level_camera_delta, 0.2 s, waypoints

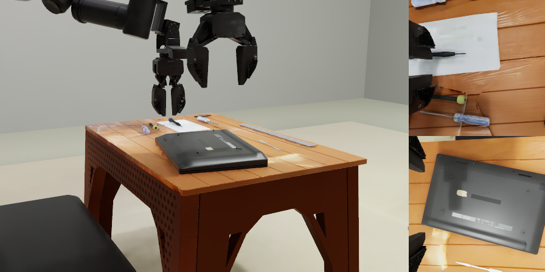R 39 126 1009, 1 100 0, 88 -1 48, 82. L -109 239 1407, 0 100 0, -92 0 -38, 23. Camera 284, 0 22 98, 100 1 0

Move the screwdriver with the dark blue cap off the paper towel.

R500500500500500500500 L506501509500499500501
